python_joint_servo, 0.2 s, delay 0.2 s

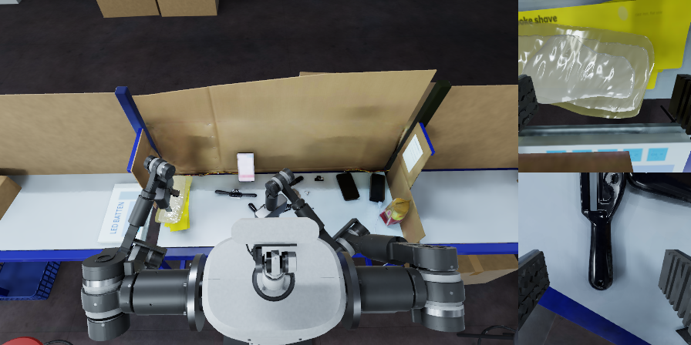R joints -64 104 52 -87 6 116 4, 389 -17 70, 0 0 -100, 62 -78 0, 67. L joints 49 79 -65 -91 -29 124 60, 474 426 114, -2 1 -100, -100 1 2, 80. Camera -171 21 1281, 56 1 -83, -1 -100 -2
right.servo_j([-1.117, 1.824, 0.911, -1.517, 0.103, 2.018, 0.068])
right.gripper.move(0.067)
left.servo_j([0.852, 1.382, -1.133, -1.590, -0.513, 2.172, 1.054])
left.gripper.move(0.080)

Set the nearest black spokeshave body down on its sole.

right.servo_j([-1.105, 1.817, 0.896, -1.503, 0.125, 2.014, 0.094])
right.gripper.move(0.065)
